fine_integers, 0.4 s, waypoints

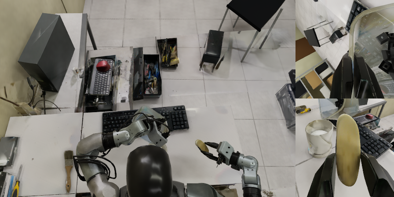R 188 -225 184, 50 78 -37, 84 -54 0, 31. L 301 -54 210, 40 -55 -73, -27 69 -67, 2. Camera -33 19 1085, 45 -2 -89, -5 -100 0
18774,-22502,18409,-19590,-10699,-13287,3140,30055,-5355,20999,-5894,26159,-9737,192

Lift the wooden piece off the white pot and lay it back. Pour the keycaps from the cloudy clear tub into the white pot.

18619,-22599,18522,-19461,-10392,-13479,0,30563,-6260,21631,-5249,25963,-9632,0
